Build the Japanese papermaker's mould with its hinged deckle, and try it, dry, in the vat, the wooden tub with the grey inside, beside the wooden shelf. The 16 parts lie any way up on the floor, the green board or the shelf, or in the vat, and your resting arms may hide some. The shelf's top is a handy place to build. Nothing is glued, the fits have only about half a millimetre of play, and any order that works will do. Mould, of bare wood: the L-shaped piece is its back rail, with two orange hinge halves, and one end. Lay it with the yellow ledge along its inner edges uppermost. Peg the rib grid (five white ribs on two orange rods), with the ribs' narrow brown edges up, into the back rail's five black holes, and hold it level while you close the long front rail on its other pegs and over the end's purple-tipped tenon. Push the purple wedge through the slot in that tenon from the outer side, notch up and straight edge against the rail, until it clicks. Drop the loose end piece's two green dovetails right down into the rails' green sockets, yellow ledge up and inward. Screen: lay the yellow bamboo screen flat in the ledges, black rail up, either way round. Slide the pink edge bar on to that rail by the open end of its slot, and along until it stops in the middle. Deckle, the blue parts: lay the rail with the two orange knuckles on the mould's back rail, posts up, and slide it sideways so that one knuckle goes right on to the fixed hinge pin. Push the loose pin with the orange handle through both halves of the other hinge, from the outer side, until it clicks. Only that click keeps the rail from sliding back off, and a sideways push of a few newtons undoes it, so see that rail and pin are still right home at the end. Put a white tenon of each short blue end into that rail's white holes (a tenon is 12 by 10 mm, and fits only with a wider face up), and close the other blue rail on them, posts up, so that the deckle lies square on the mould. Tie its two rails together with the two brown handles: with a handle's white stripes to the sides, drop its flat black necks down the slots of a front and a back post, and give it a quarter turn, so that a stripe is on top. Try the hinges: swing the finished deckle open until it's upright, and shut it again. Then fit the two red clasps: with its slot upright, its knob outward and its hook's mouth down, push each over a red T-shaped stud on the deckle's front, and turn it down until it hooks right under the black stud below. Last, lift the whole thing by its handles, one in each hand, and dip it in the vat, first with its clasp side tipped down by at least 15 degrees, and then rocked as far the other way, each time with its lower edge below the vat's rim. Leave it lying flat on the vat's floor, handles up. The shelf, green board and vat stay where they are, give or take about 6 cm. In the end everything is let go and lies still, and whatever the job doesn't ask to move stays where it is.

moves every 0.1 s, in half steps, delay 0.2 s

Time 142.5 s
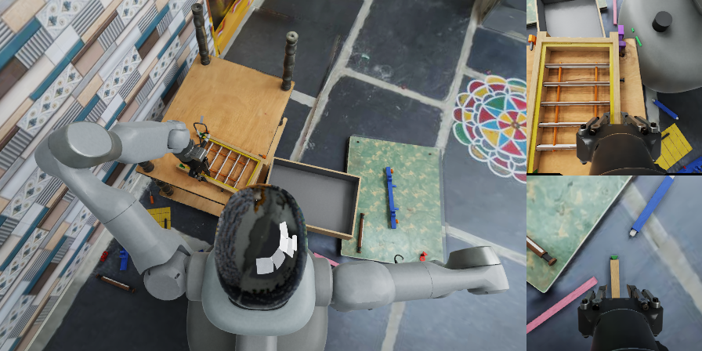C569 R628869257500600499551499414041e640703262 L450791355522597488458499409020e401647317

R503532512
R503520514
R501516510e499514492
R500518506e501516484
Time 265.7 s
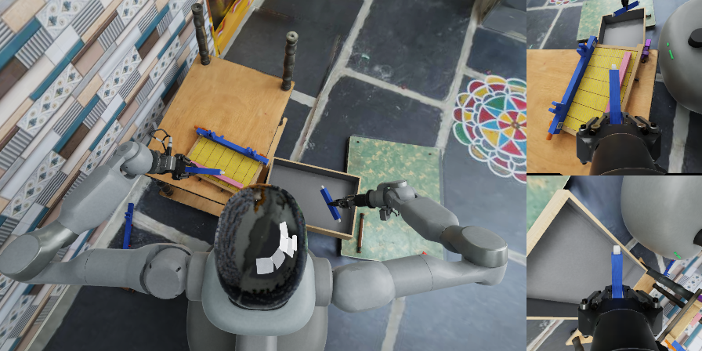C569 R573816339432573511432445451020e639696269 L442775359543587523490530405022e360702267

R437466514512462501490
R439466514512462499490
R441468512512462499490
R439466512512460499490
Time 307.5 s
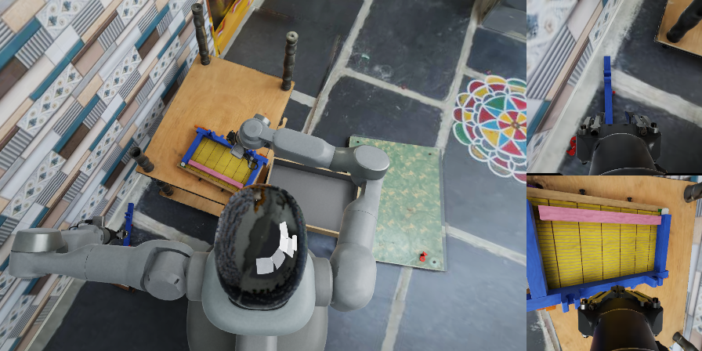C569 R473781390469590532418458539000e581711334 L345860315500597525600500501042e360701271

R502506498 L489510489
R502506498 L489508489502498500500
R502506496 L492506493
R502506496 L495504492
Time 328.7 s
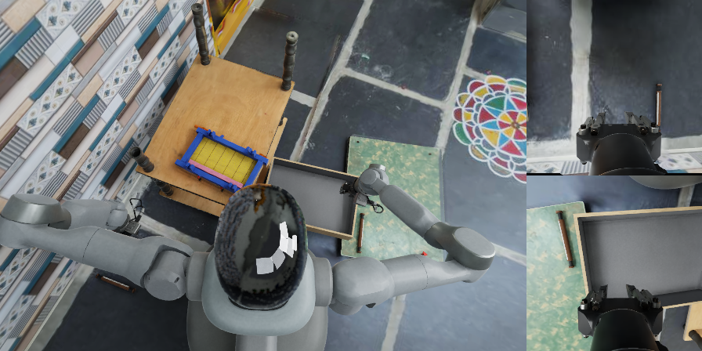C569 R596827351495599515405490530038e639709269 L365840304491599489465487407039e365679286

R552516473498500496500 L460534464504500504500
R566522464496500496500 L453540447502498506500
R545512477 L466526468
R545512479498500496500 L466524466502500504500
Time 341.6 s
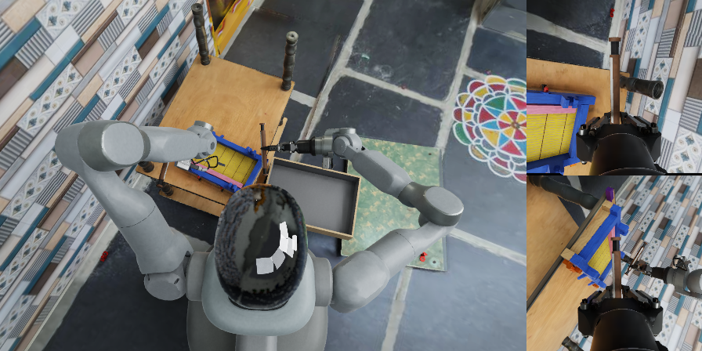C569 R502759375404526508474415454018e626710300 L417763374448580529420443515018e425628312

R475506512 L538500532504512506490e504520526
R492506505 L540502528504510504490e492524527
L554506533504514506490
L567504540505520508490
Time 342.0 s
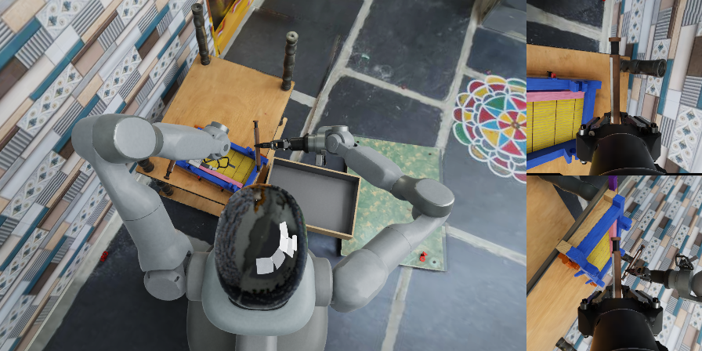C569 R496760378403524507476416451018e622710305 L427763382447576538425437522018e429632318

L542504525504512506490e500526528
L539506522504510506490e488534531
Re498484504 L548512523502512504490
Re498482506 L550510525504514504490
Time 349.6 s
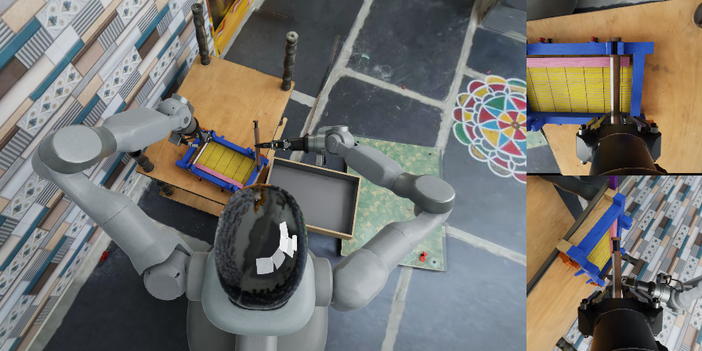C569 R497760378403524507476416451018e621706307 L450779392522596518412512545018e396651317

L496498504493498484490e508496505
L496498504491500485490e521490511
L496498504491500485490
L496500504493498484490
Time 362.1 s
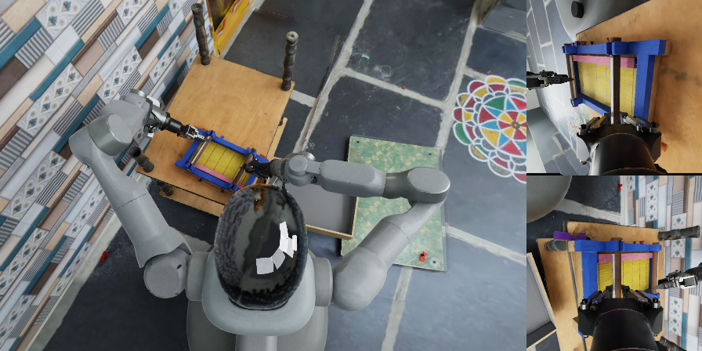C569 R484778362438572531435430532018e616701314 L451778391575566491439573531018e404666332

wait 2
R502502500498500494490
R504502498493500486490
R504502498491500481490
R504500498491500479490
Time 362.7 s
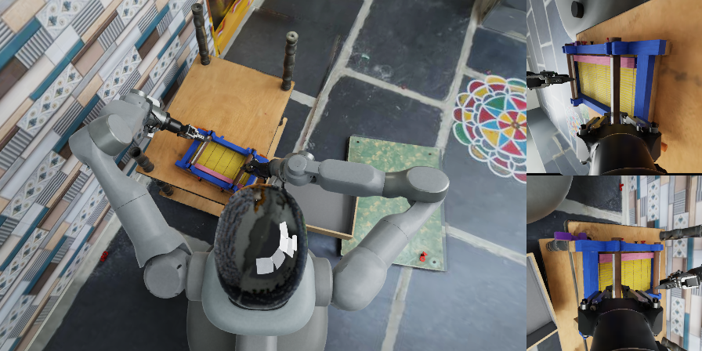C569 R484778362440574530434433533018e614700315 L451778391575566491439573531018e404666332

R502500500489500479490
R502502500489500479490
R502502502488500477490
R500502502488500473490
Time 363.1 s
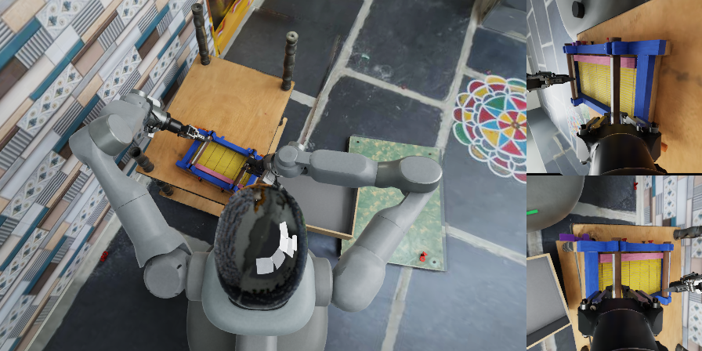C569 R485778362451584524425446538018e607694321 L451778391575565491440574531018e404666332

R500502500488498473490
R500502500488498473490e436484534
R500500502486500473490e432488532
R500500500486500473490
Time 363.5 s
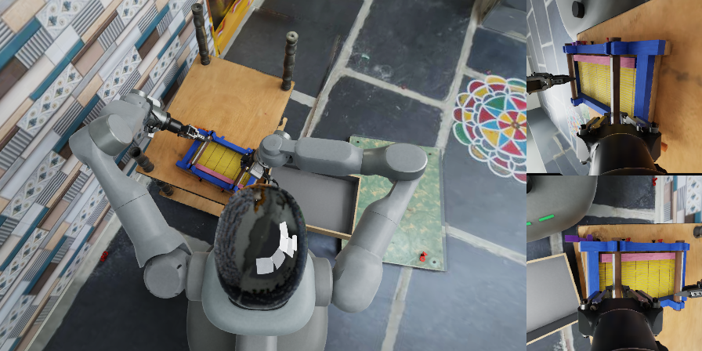C569 R485779361468593516416464541018e596688328 L451778391575565491440574531018e404666332

R500500502488500473490
R500500502488500475490
R500500502488500475490
R500500502488500477490
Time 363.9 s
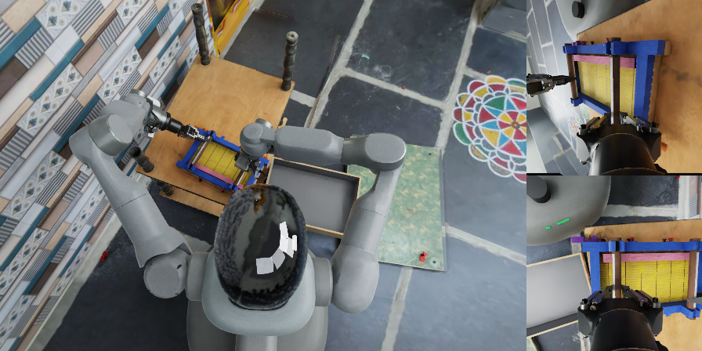C569 R486779361489599505411488544018e580684334 L451778391575566491439574531018e404666332

R500500502491500479490e426466509
R500500502491500479490e426462505
R502500502495498486490
hold
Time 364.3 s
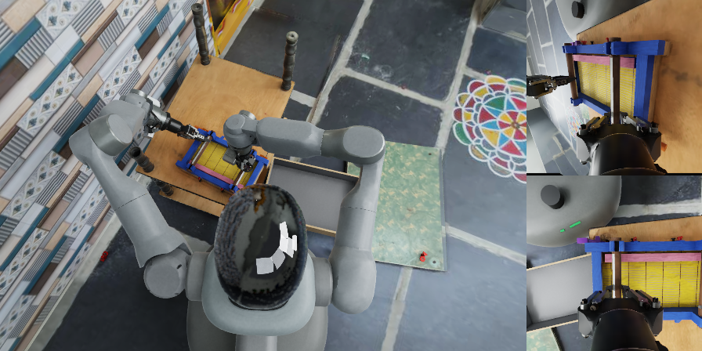C569 R486779361502600498411503545018e569681337 L451778391575566491439573531018e404666332

hold
hold
R502500502500500498524
R502500502500500498524
R502500500500500500520
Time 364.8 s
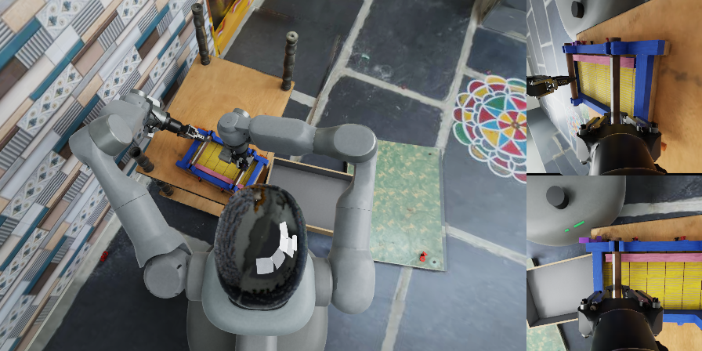C569 R486779361506600497411507544020e564679337 L451778391575566491439573531018e404666332

R502502498500500500506
hold
hold
hold
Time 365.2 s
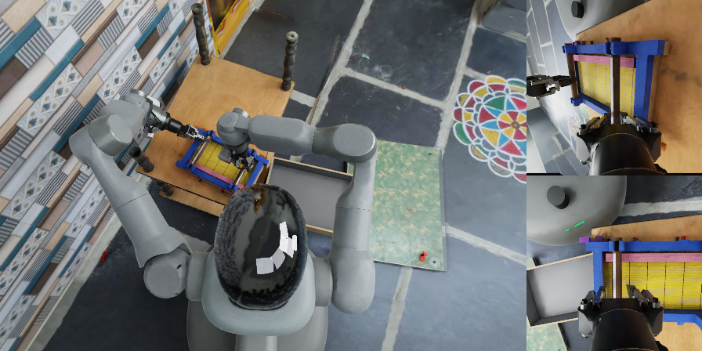C569 R486779361507600497410507544040e567679336 L451778391575566491439573531018e404666332

R500502500507500514500
R498500502514500527500
R504498498514500531500
R504500494512500531500
R503502492512500531500
R504502494514502533500
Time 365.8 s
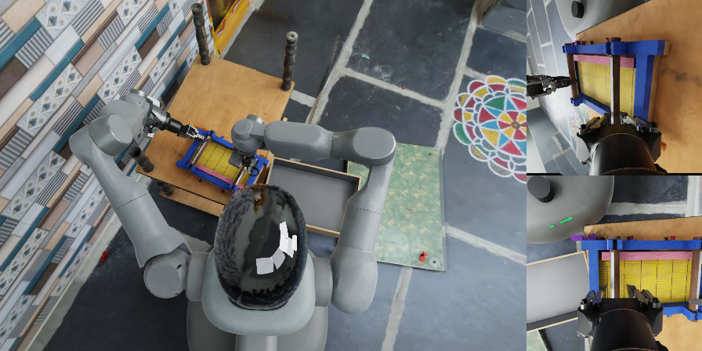C569 R485779362486599508411484543040e580681333 L451778391575566491439573531018e404666332

R506502494514502533500
R505502492512500531500
R506502494514500531500
R506502494514500531500
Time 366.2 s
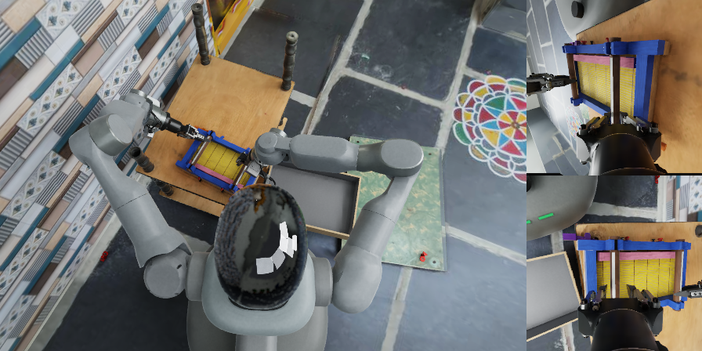C569 R484778363465592518417461540040e596686328 L451778391575566491439573531018e404666332

R507504492512500531500
R506504494512500531500e569560446
R508508494505502518460e542544465
R506504494500502506460
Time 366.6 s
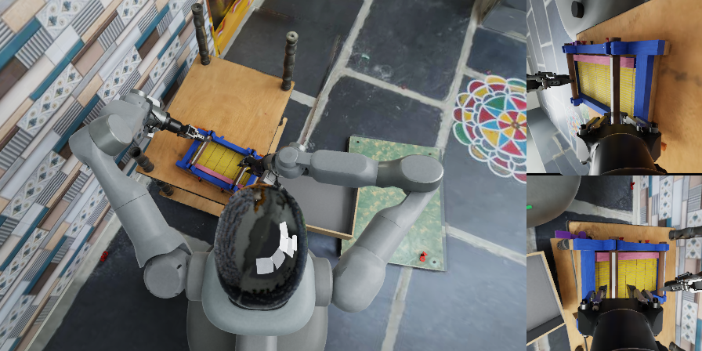C569 R484778363443577529430436533040e610694319 L451778391575566491439573531018e404666332

R500496500500500502471
R502500498498500500483
R500500500500500500483
R500502500500500500483
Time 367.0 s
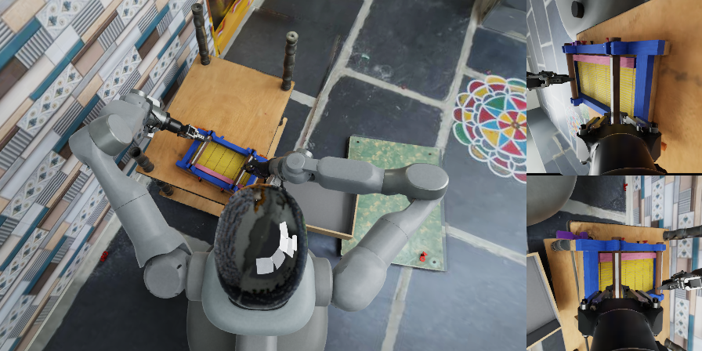C569 R485778362441576529432434533018e613698316 L451778391575566491439573531018e404666332

R502502498493500488490
R502502498486500475490
R500502500486500469490
R498502500486500471490
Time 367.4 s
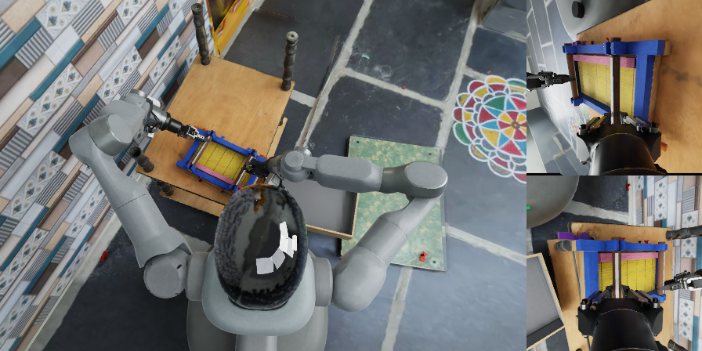C569 R485778362448582525427442536018e610695319 L451778391575565491440574531018e404666332

R498502500486500471490
R500500500486500471490
R500500500486500471490e430482537
R498502500486500471490e426486535
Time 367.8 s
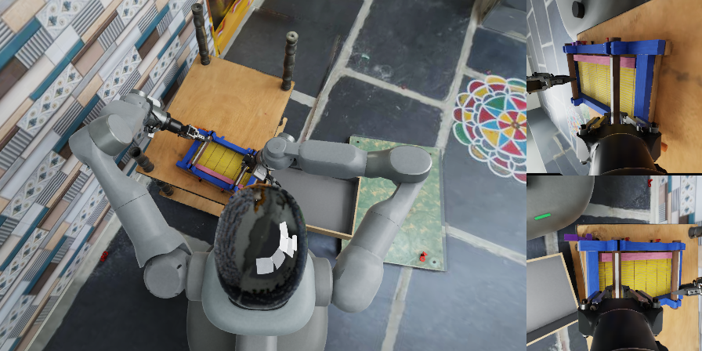C569 R486779362464592518418460541018e598689327 L451778391575565491440574531018e404666332

R498502500486500471490
R500500500486500471490
R500500500486500471490
R500500500484500469490
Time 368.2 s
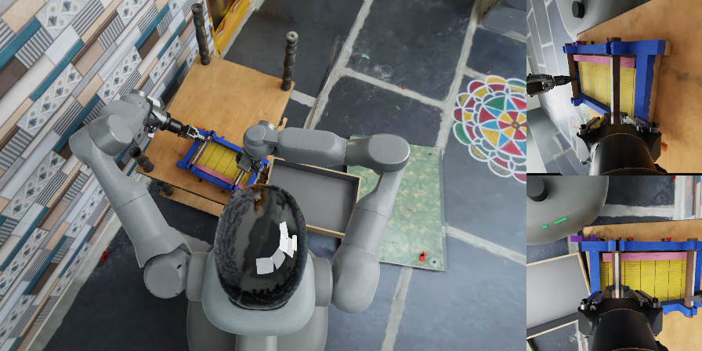C569 R486779361484598508412482544018e584685333 L451778391575565491440574531018e404666332

R500500500484500469490
R500502500486500471490e402468510
R500502500493500482490e438472502
R500502502499500492490
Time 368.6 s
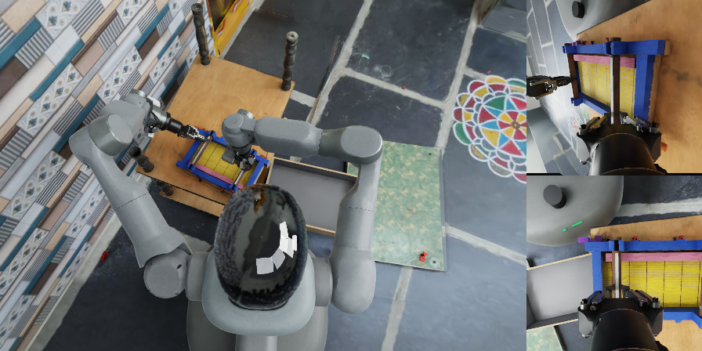C569 R486779361507600496411508545018e567681337 L451778391575566491439574531018e404666332

hold
hold
hold
hold
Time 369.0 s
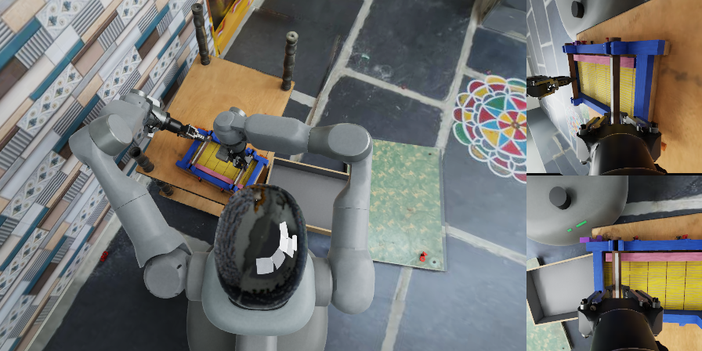C569 R486779361510599495411511544018e561678337 L451778391575566491439573531018e404666332

R502500498498500500514 L502500500500500500514
R502500498498500500514 L502500500500500500514
R502500500500500500512 L502500500500500500512
hold
L504498498
L504498498
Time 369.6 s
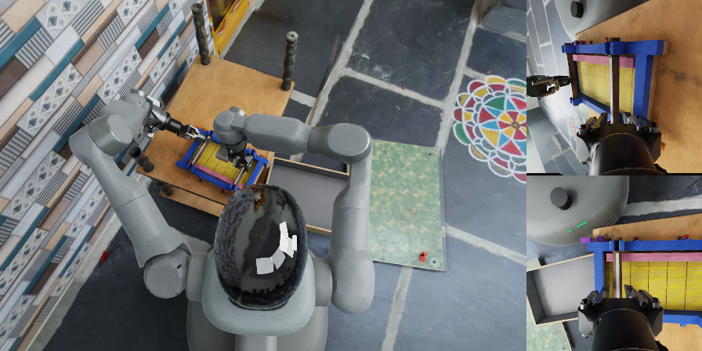C569 R486779361510599495411512544031e561678337 L450778391575566491439573531030e404666332

L504498498
R496476502 L484482499
R494452502 L466466500
R496440506505500510500 L457440493504494496500
R505442508509500517500e553446477 L460422476506492494500
R514464505511500521500e566452474 L477428457505490492500
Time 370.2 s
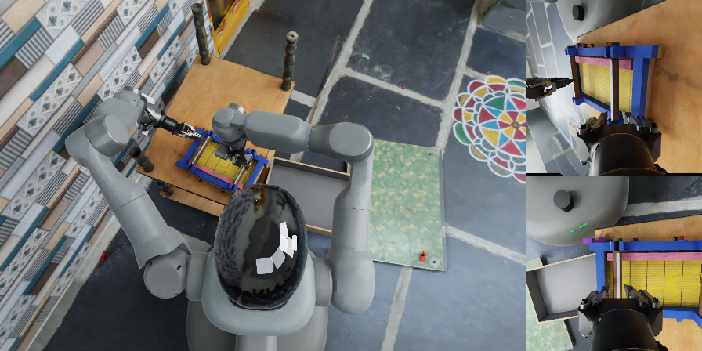C569 R486773361509599496411510544031e562675336 L446773391575566492439573531030e402664329

R520488505513500519500 L499440448505490492500
R522502497511502519500 L506446439505490492500
R514498497507500512500 L509466457504494494500e493458456
R512500495507500512500 L505480452504492496500e497460456
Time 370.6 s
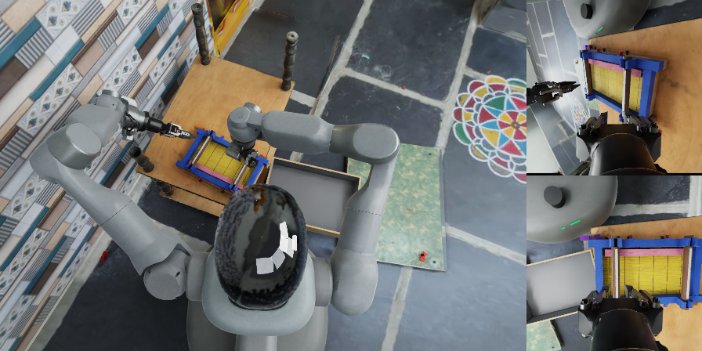C569 R488767363493600506411491545031e576669332 L440758384578563503439574531030e394652314

R506502500511500517500 L498482434504488498500
R514504495513500521500 L495478422502486496500
R510504493507500514500 L505488448500492496500
R509504489505500512500 L495508454498492498500
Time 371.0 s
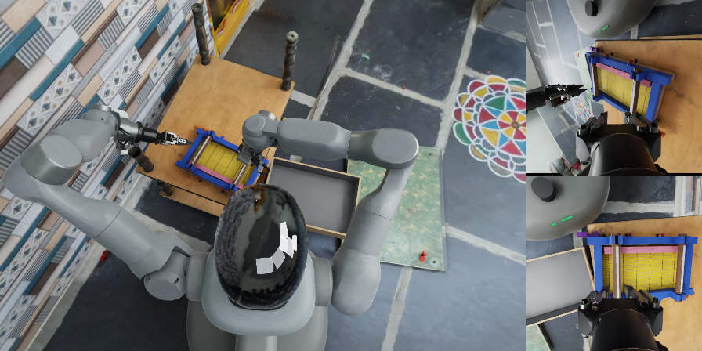C569 R489767364482597514413477543031e586670328 L438754373578561512438573528030e390644302

R506504494511502517500 L480524445496488500500
R511506489513502519500 L474530434494484500500
R511506487507500512500 L489516457496490498500
R507506488505500512500 L484522467496490498500
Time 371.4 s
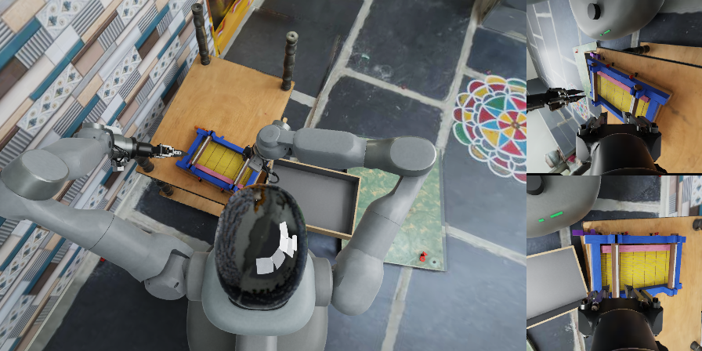C569 R491767363471593522416464542031e596673324 L434757364576562518435573522031e388641294

R503504492511500517500 L468534466496486500500
R507508486511502519500 L459544457492484503500
R507508486505502512500 L478526471494490500500
R505508486505502512500 L477526477496490502500
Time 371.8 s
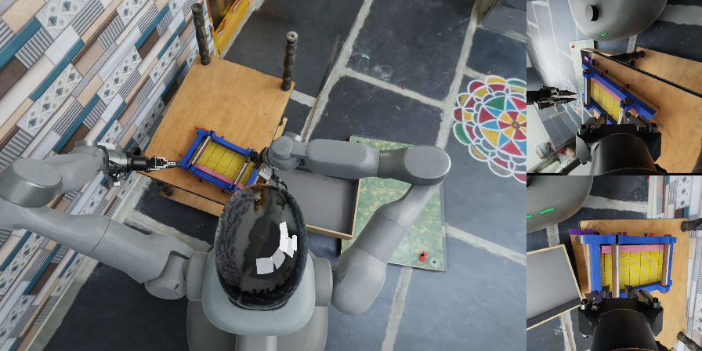C569 R491767362461587529421452539031e605677319 L427764357573564523433573514031e386641290

R501504490511502517500 L464538476496486504500
R507510482511502519500 L458548467492484503500
R507508484507500512500e535534476 L477530477494490500500
R505508484505500512500e531536476 L475532480494490502500
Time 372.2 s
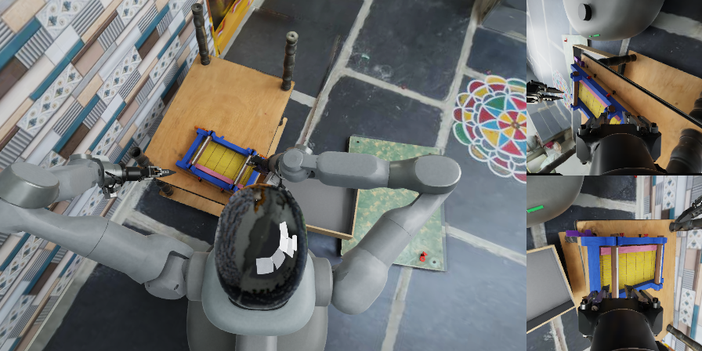C569 R492768361452580536428441535031e613682314 L419771352569566528430571505031e384642289

R497502486509502517500 L465540478494488504500
R501506482511504519500 L458552469492484505500
R503510484507502512500 L473532482496490502500
R503512484505502512500 L475534482496490504500
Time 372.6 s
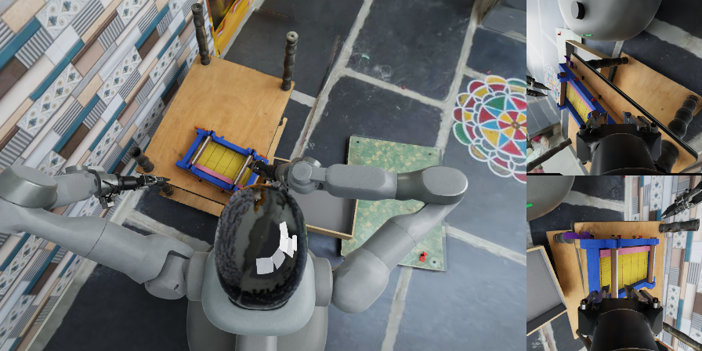C569 R492768359445573541434432532031e619688310 L413778349565569531428569498031e383644289

R497508488509502517500 L465546482494486506500
R499516480509502519500 L462556472492484505500
R501514484505502512500 L477534481494490502500
R492522493503502510500e506538494 L477536485494490504500
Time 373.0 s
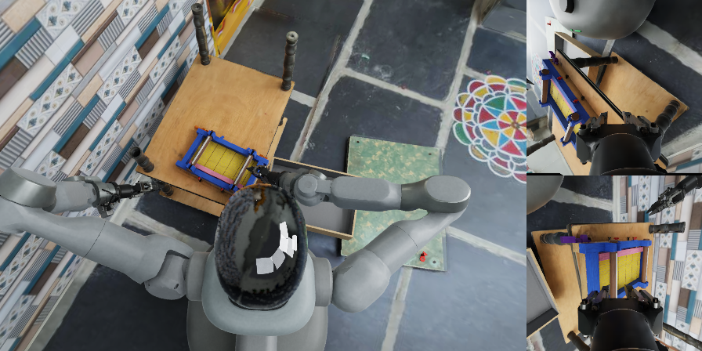C569 R491769356437561548444421526031e623695305 L405788345559573535426566487031e380648290

R476522506507500514500e494550506 L467548486494488506500
R472532506507502514500 L463558478492486506500
R482520505505502508500 L475536486496490504500
R482520503 L477536487496490502500e484522493
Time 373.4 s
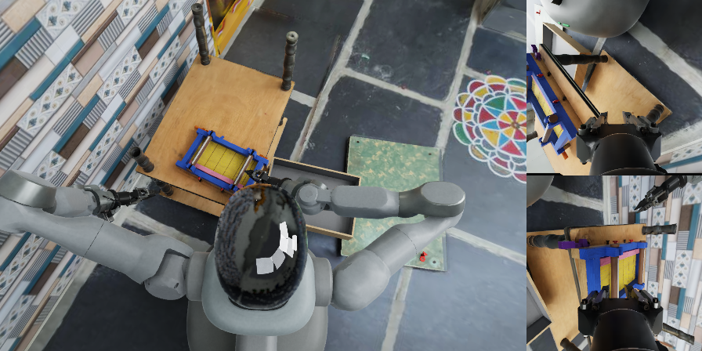C569 R488773357433553552451416523031e624702304 L398797342552577536424562478031e377653290

R479516513 L467548484494486504500
R475520516e479530521 L461556478492484506500
R483512511e489528511 L475536488494492504500
R488506507 L477536485496492504500
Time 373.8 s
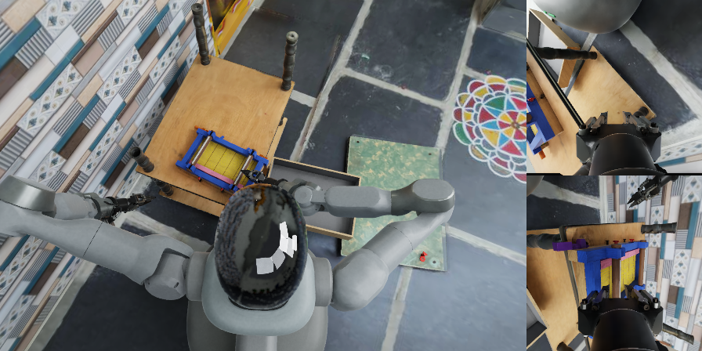C569 R484776358432552552452415523031e621706307 L391806339546580538425558469031e373658289

R490504507 L467546484494486506500
R490508505 L462556474492484506500
R492506505 L475534486496492504500
R494502500500500500469 L473532486496490504500
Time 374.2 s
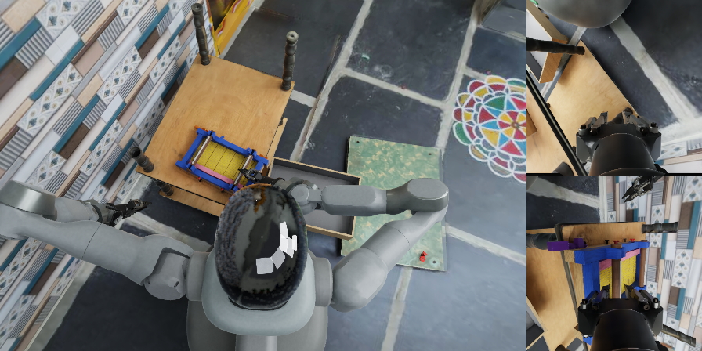C569 R483778360432552551452415523031e620709308 L384816335539584539425553460031e370664288

R496500500500500500469e502518494 L463544482495486508500
R496502498500498500480e503520492 L460554472493486508500
R498500498498498500482 L477532483494492504500
R498500498498500500482 L473530486496490504500
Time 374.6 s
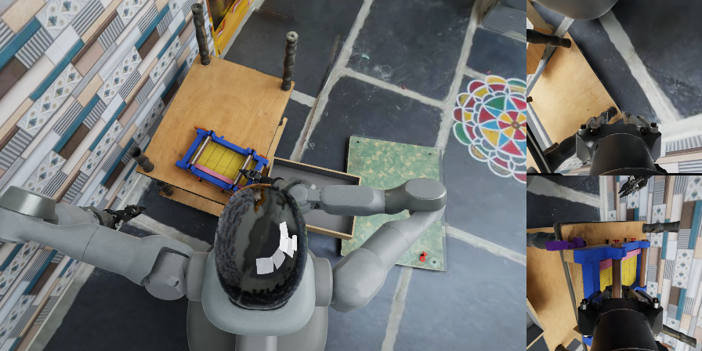C569 R482778360432552552452415523019e619711309 L377824331531587538426547452031e368669287

R498500498500500500482 L465542482494486506500
L458552471492484506500
L473530486496490504500
Re503516492 L471530484496490506500
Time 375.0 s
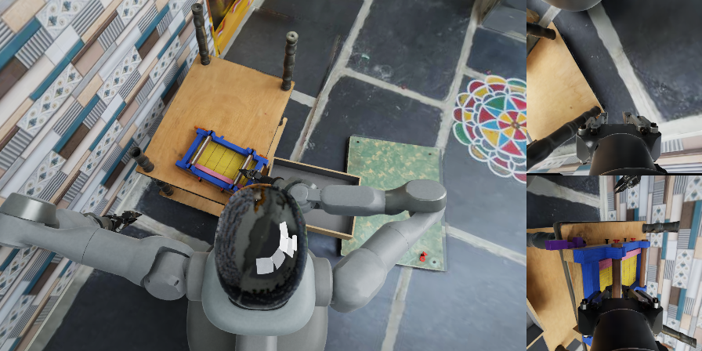C569 R483778360432553551452416523019e620712308 L371831327525590537428542444031e366674285

Re503518492 L463538478495488508500
L458546469493486508500
L471528486496490504500
L471528484494490504500
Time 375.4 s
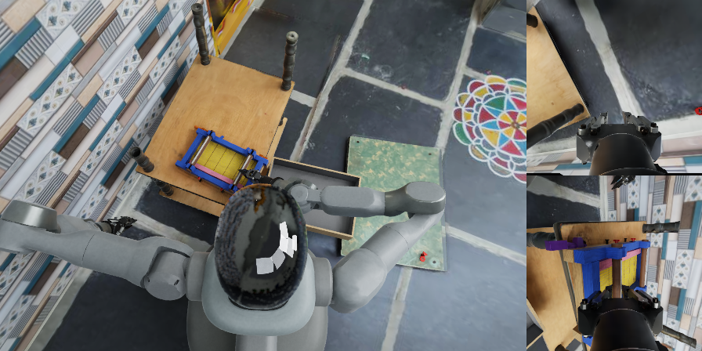C569 R482778360432553552451416523019e620713307 L362840322515593535432535436031e363681283

L460536474493486508500
L456542467493484508500
Re503514492 L473526480496490504500
Re503516490 L469524480496490506500
